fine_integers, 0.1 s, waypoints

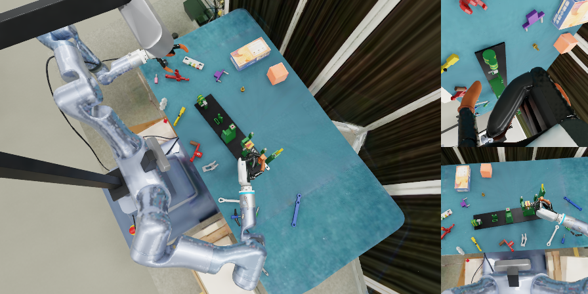R 422 -166 192, 86 2 -51, -9 99 -11, 13, tips -33 97 108, -57 110 137, -43 77 79, -57 76 66, -73 78 56. L 331 386 200, 46 -63 -63, 87 16 47, 101, tips 20 67 139, 30 160 140, 30 83 80, 44 81 69, 59 84 56. Camera 197 -224 1051, 12 20 -97, 87 -50 0
42220,-16625,19222,-1555,20952,-600,1338,-3314,9677,10842,-5741,11045,13737,-4263,7705,7873,-5692,7618,6614,-7256,7809,5641,33105,38579,20023,16158,15778,-1525,10073,1952,6747,13945,3036,16006,14032,2997,8345,7974,4443,8143,6926,5855,8427,5628

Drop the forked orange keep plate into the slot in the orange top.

42223,-16625,19032,-1563,20966,-609,0,-3362,9638,10930,-5724,10953,13701,-4263,7705,7872,-5692,7618,6614,-7255,7810,5640,33098,38509,19987,16159,15779,-1525,10100,1952,6747,13945,3030,16030,14025,2997,8345,7974,4441,8143,6923,5854,8427,5628
